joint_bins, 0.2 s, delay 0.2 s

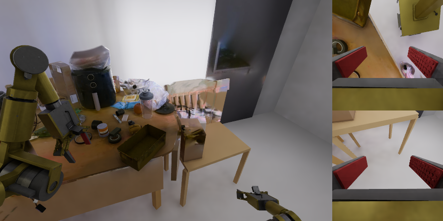R joints -102 91 -104 100 -21 -45 -159, 553 -434 -235, 72 -4 -69, -2 -100 4, 83. L joints -149 -97 105 -92 -35 145 58, 474 320 139, -3 -17 -99, -98 18 0, 83. Torso joints 54. Base. Head 0 32. Camera 53 0 587, 85 0 -52, 0 -100 0

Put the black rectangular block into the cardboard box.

128 128 128 128 128 128 128 255 128 128 128 128 128 128 128 255 128 135 131 124 128 128
